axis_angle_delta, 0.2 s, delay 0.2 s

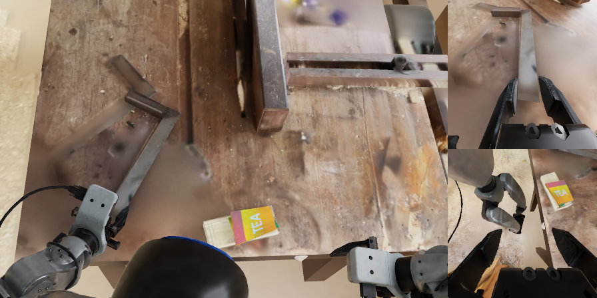R 189 -202 102, -16 64 -75, 97 23 -1, 82. L 221 192 15, 81 -9 -58, -12 -99 -1, 32. Camera -19 -10 857, 44 5 -89, 29 -95 9

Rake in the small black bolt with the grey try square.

right position: 0.0 0.0 0.0; rotation: 0.64 -0.45 0.62 0.1; gripper: 8.2
left position: -0.3 0.0 -0.6; rotation: -0.27 0.96 0.10 1.4; gripper: 5.2
